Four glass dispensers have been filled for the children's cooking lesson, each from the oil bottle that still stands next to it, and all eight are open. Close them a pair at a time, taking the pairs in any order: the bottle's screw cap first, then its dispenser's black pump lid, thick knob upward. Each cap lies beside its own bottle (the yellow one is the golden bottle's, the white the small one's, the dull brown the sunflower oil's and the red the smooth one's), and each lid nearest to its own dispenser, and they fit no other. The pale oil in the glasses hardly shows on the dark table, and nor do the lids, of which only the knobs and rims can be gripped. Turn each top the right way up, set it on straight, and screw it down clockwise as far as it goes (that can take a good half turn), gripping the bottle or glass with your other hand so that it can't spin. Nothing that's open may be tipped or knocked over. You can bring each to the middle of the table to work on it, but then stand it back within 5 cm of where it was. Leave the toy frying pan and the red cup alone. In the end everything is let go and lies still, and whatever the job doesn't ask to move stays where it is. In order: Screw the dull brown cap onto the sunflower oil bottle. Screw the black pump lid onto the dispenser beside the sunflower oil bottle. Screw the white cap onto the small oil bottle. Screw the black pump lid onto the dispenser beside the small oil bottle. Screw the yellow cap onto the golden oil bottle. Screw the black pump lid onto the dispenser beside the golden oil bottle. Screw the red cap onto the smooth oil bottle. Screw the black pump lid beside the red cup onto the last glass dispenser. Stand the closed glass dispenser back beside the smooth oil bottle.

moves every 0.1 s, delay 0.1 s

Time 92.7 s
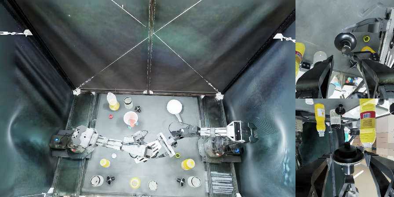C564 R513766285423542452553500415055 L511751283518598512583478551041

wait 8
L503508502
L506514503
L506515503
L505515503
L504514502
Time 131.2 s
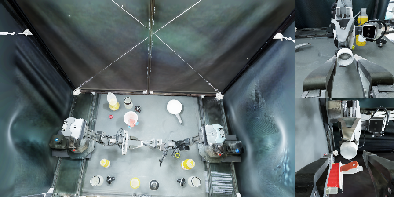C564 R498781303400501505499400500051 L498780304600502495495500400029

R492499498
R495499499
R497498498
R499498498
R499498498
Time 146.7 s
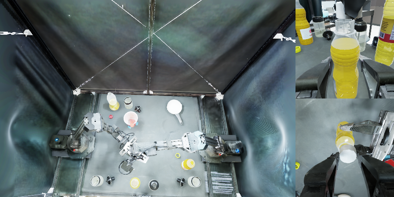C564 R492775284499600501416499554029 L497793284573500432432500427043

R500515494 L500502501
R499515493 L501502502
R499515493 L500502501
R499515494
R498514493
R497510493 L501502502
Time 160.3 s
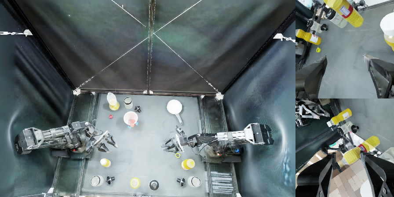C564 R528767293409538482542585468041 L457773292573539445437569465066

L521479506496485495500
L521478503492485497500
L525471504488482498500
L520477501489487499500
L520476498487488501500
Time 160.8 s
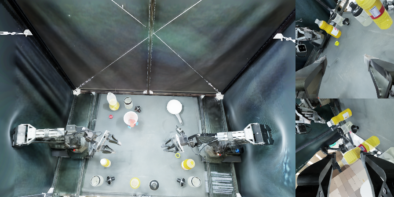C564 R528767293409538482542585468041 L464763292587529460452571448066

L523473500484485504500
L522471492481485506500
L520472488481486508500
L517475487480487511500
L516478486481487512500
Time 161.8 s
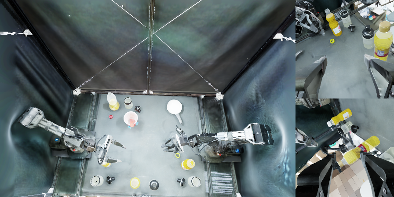C564 R528767293409538482542585468041 L474746281588542478467522408066

L507488476486492518500
L506489475486492518500
L504489476487492519500
L503489474487493519500
L503490474488493520500
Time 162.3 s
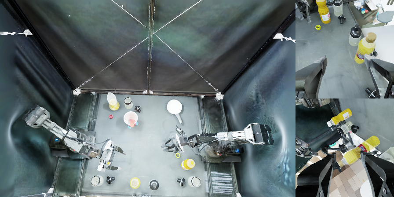C564 R528767293409538482542585468041 L475743272578558477474497404066

L502490472488493520500
L501490471489494520500
R500500500520492504500 L499490469490495520500
R500500500541484509500 L499490470490496520500
R500500500553479511500 L499492473492497518500
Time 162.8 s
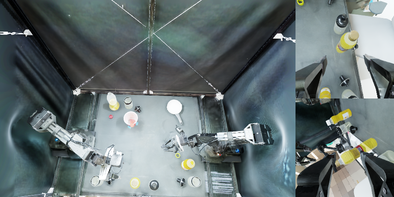C564 R528767293409538482541590484041 L473741260559576473487476404066

R500499500554479511500 L500492477493498515500
R499498500553479510500 L494508485499496513500
R499497500551480510500 L489521491503494511500
R499497499535486507500 L491521494504495508500
R499496498530487507500 L489526496506496508500
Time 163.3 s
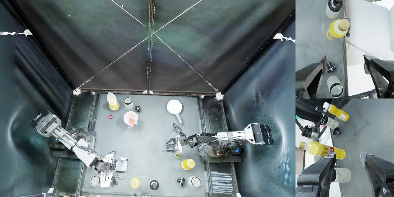C564 R528767293409539484519571568041 L470744253543586472498470405066

R499496497533486507500 L487533498507494510500
R499496496535485508500 L486536498508494511500
R499496496536485508500 L484537497508494512500
R499496496536484508500 L484538498508494512500
R499497496534485507500 L485537498508494511500
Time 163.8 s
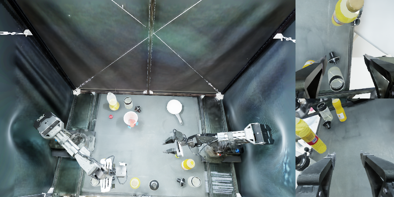C564 R528767293409539485495524597041 L463757251532593484509480403066

R499497496535485507500 L484538498508494511500
R499496496537484508500 L483538498509493512500
R499496496535485508500 L483537498509493512500
R500496496534485508500 L483537498508494511500
R499497496535485508500 L483538498508493512500
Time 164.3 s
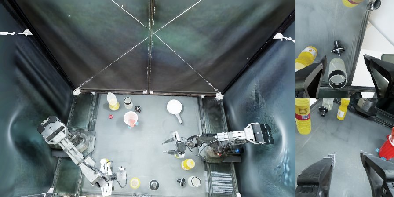C564 R529767293409538485471463588041 L455773250516599497520493402066

R500497496534486507500 L483536498508493511500
R500498496533486507500 L484535498508494511500
R501499496529487506500 L486532498506495509500
R501500497525489505500 L488528499505495508500
R501501497520491504500 L491523500505495506500
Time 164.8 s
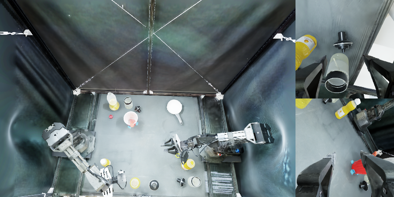C564 R528767292408537485461421546041 L448788249501600507528507404066

R502502496513494502500 L494516500504497505500
R502503496513494502500 L497514500502498503500
R502503496515493502500 L498513501
R503504497514493502500 L499512502
R503503496512494501500 L499510502
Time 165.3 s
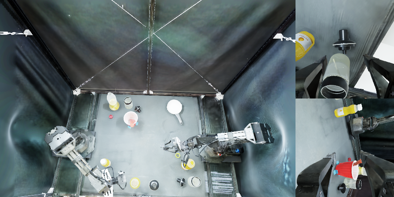C564 R528766292408536485462409517041 L446795249496599510529511405066

R502503497512495501500 L500509501
R502504498512495501500 L500509501
R502503497511495502500 L500510502
R502503497507496501500 L500507502
R502503497 L500504502
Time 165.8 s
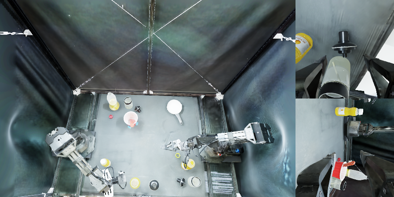C564 R528766293408536485465407493041 L445799249496599510529511405066

R503504497
R503503497
R503503498
R503504498
R502503498
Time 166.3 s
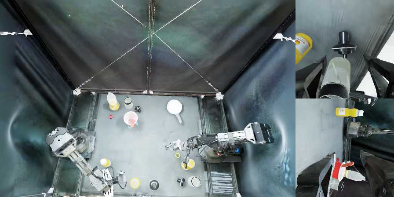C564 R528767292408536484465407491041 L445799249496599510530511405066

R501501498
R501501498
hold
hold
L501499499
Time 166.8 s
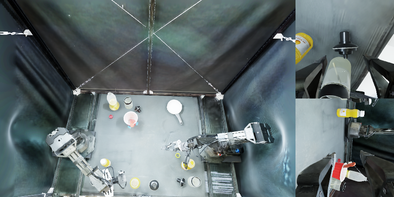C564 R529767292408537484464407492041 L445800250495599511530512405066

L502499499
L501499498
L501507500
L500513500500501500500
L499514501
L497515504
L497514504
L497513504
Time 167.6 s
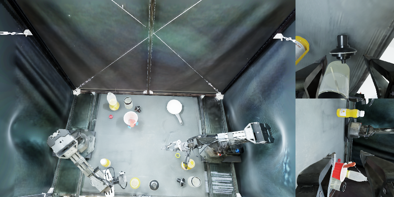C564 R529767292408537484464407493041 L446804249496599511530511405066

L497510504
L497509504
L497510504
L497509504
L497508504
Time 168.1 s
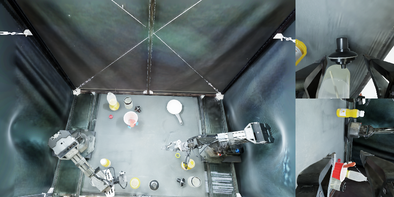C564 R529767292408537484464407493041 L446807249496599511530511405066

L497507504
L497506504
L497504504
L497503504
L497503504
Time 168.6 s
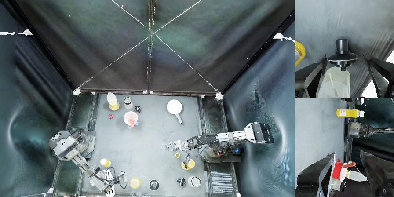C564 R529767292408537484464407493041 L446809250496599511529511405066

L498502504
L497502504
L498502503
hold
hold
hold
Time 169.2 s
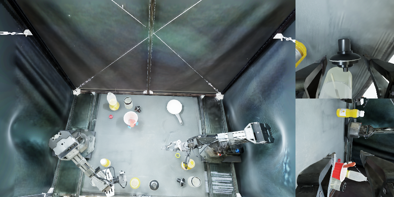C564 R529767292408537484464407493041 L445809250495599511529512405066

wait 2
L501500500500500500467
L501500500500500500467
L500499500500500500479
L500500500500500500479
L500500499500500500479
L502485501
L504470501500501498490
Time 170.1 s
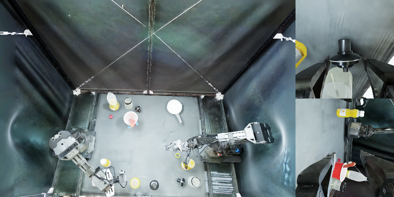C564 R529767292408537484464407493041 L445809251495599512530513405055

L507466499
L515466504499502493490
L522467510500502490490
L527465514500502487490
L520474509500502490490
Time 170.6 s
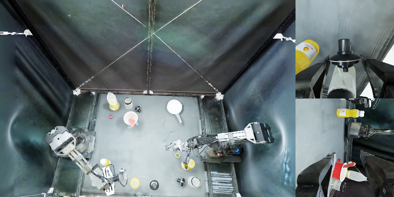C564 R529767292408537484464407493041 L449798254502599514529512405055

L522476510500502489490
L526474512500503487490
L531470517500503485490
L522478511500502490490
L523480513501503489490
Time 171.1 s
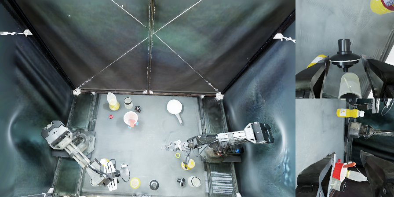C564 R529767292408537484464407493041 L459788261518597515528509405055

L527479515501504486490
L531477519501503484490
L532481522501503484490
L533484523501504484490
L530487521502504485490
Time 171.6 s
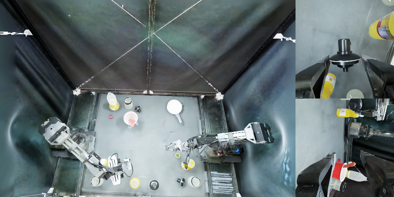C564 R529767292408537484464407493041 L470781269538591515526505404055

R489504499 L531489522502503484490
R477509497 L532492522502504483490
R474507496 L529494519501503485490
R471505494 L528496519501503486490
R471503494 L525499517502503487490
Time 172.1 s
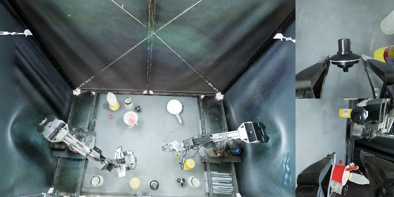C564 R523772291409539484462408492041 L483779279557580515523502403055

R472503495 L523500515502503488490
R476501496 L520501512502503490490
R483498496 L513502507501503494490
R486497496 L511503505501502495490
R487495497 L509503504501502496490
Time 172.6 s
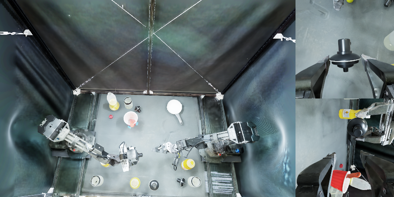C564 R515776290409539484462408493041 L492779285569571515521500402055

R488496497 L509504504501502496490
R488495497 L508503504501501496490
R489495497 L508503504501501497490
R489496496 L507503504501502497490
R489495496 L507503505501502497490
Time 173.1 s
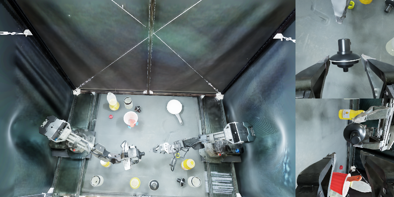C564 R511777289409539484462408493041 L495780287573566514519500402055

R492494497 L505503502
R494493498 L503502500
R496492498 L501502499
R496492499
R496492498
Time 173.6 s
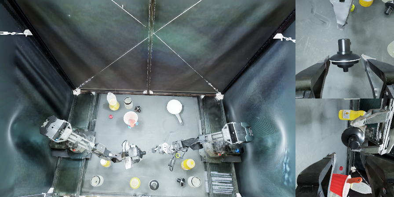C564 R510778289409539484462408493041 L496780288575565514518500402055

R496492498
R497494498
R499496499
R499497499
R500497499
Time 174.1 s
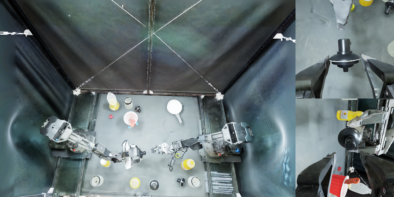C564 R509776289409538484463407492041 L497781288575565514518500402055

R500497499
hold
hold
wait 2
R492502499
R486502497
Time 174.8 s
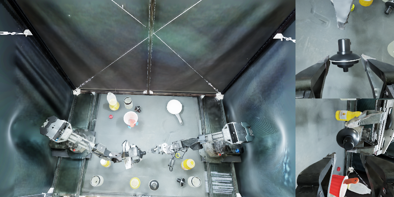C564 R508775288408537484464407493041 L497781288575565514518500402055

R486505496
R488506497
R489508498
R490507498
R491506498
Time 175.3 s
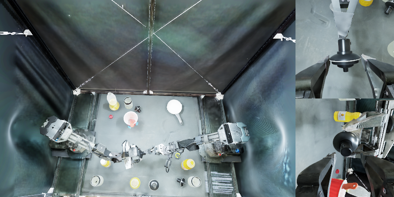C564 R503776287408537484464407492041 L497781288575565514518500402055

R493505498
R493505499
R492505499
R494504498
R497503499
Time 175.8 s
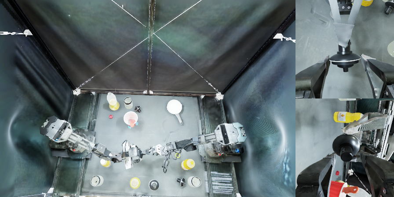C564 R500778287408537484464407492041 L497781288575565514518500402055

R499503499
R500503500
R500503500
hold
hold
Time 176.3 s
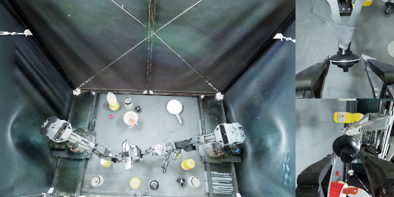C564 R499778287409537484464407492041 L497781288575565514518500402055

hold
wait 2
R500501500500500500460
R500500500500500500460
R500500500500500500474
R500499500500500500480
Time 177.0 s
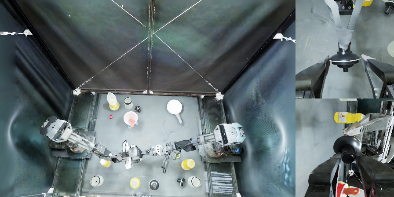C564 R499779286409537484464407492021 L497781288575565514518500402055

R500499500500500500480
R500500500500500500480
L500499500500500500514
L500500500500500500512
L500499499500499500510
hold
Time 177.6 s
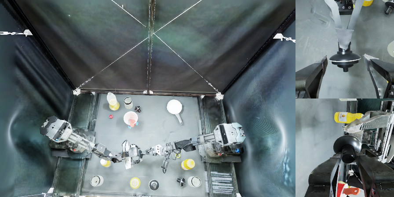C564 R499779286409537484464407492021 L496781288575565514518500402065

hold
hold
hold
L489491496
L477482494500501500500
L474479492
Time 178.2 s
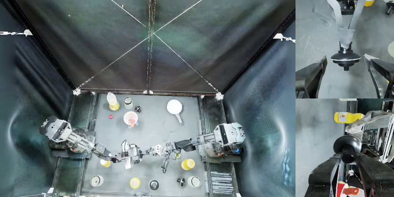C564 R499779286409537484464407492021 L494777287575565515519500402066

L470483488498505502500
L467485485498507505500
L464485482497509506500
L473491486497507505500
L473492485497507505500
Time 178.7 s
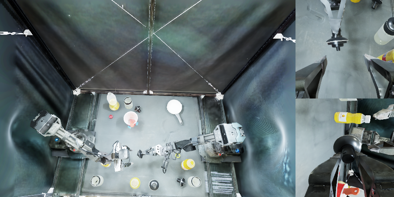C564 R499779286409537484464407492021 L483769282573568506511498401066

L470491483497509506500
L466489478497511507500
L474493484497508505500
L475492484497508505500
L472489482497509506500
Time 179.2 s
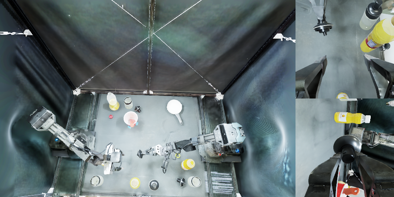C564 R499779286409537484464407492021 L471764275568573494498494400066

L468486477496511506500
L477489481497508504500
L477488481497508504500
L474486480497510505500
L469484476496512506500
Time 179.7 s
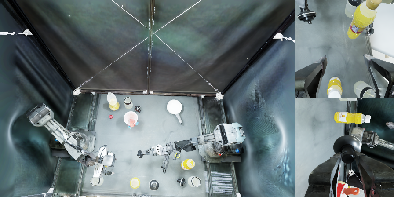C564 R499779286409537484464407492021 L459758266560578481485488402066

L478488482497509504500
L477488481497509504500
L474486480497510505500
L469483476496511505500
L477488482498509504500
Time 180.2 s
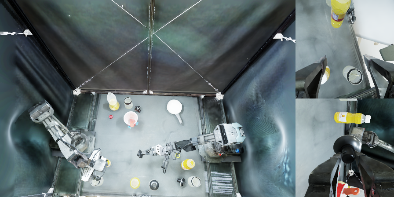C564 R499779286409537484464407492021 L448753259551581470474482405066

L477488482498509504500
L474486480497510505500
L468484475496512505500
L476489481497509504500
L477488481497509504500
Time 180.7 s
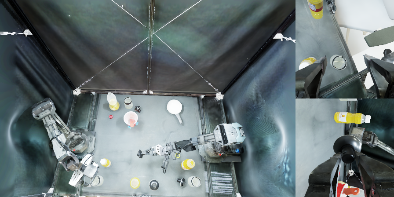C564 R499779286409537484464407492021 L436747251540582460463475411066

L474487480497510505500
L468485476497512505500
L477489482498509504500
L477490482498509504500
L476489480498509505500
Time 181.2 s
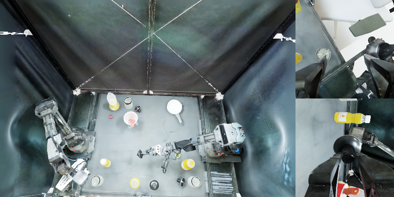C564 R499779286409537484464407492021 L425741244529582451453468418066

L473494481493510504500
L475500485488509503500
L477506488483507503500
L475510488481507504500
L474513488479506504500
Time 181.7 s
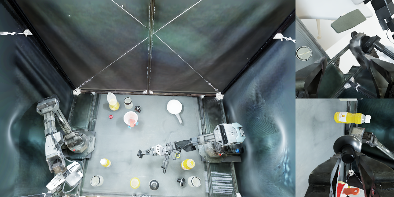C564 R499779286409537484464407492021 L415738238519573435446452431066

L473514489478505505500
L473516490478504506500
L474517490479503507500
L475520491479501508500
L476522492479500508500
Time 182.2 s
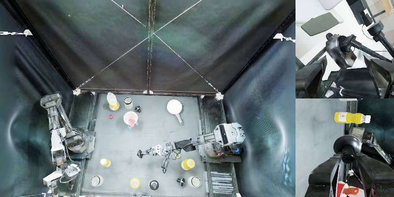C564 R499779286409537484464407492021 L403742233509548413447428455066

L478528494481498509500
L479531496482496511500
L486538499487495511500
L493528500494497506500
L500519501499497502500
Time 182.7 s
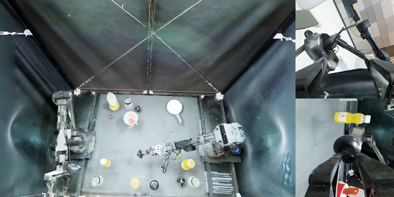C564 R499779286409537484464407492021 L394752231507522403460411477066

L503513500
L502511499
L501511499503500499500
L500511499503500499500
L500508500
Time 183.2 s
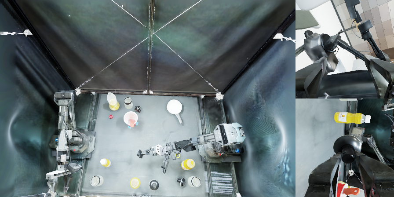C564 R499779286409537484464407492021 L394755231509521403463410477066

L500504500
L500502500
hold
hold
hold
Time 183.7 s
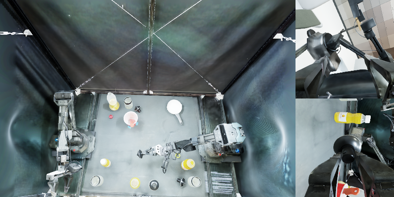C564 R499779286409537484464407492021 L394756232509523403462411476066

L500507501501497500500
L500509501500497500500
L499511502501495501500
L500508503502495502500
L500514504503493504500
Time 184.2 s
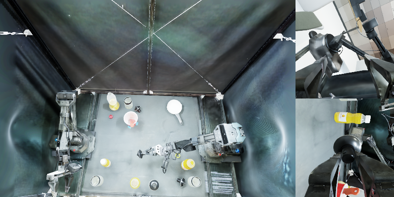C564 R499779286409537484464407492021 L394758232511522403460412475066

L501519505503491505500
L500522505503491503500
L500523505503491501500
R504497502504500497490 L505526508507489497500
R508494504508500493490 L510530510511486493500
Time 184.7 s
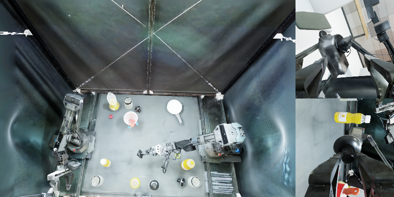C564 R500779287409538484463407492021 L394766234523527407467412466066

R505492505512500489490 L513529511514485490500
R500492503513499487490 L513527511514486489500
R496493502513499485490 L513521509514486488500
R495493502513498484490 L512517508513487488500
R495493503513497483490 L510514507513488487500
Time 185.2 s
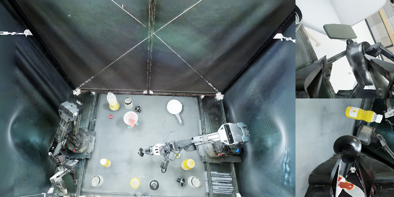C564 R500777289418556491447419476021 L399779239547540421463428441066

R495493503513497483490 L510513506513488487500
R495496502511497481490 L509512505512488487500
R496497502510496480490 L509512506512488487500
R496497502509495480490 L508510506512488486500
R496497502508495480490 L509510506512488486500
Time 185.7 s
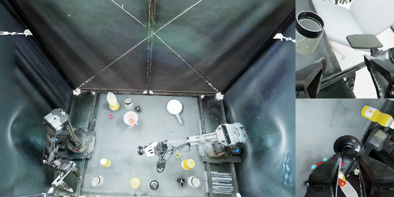C564 R498773291437577499429442460021 L404786242569542441462452421066

R496497502506494479490 L509510505511488487500
R496496503506494479490 L509510506511487487500
R496495504505494480490 L510509507510486487500
R496496505504494479490 L512509507510485487500
R496495507503493479490 L512508507510484487500
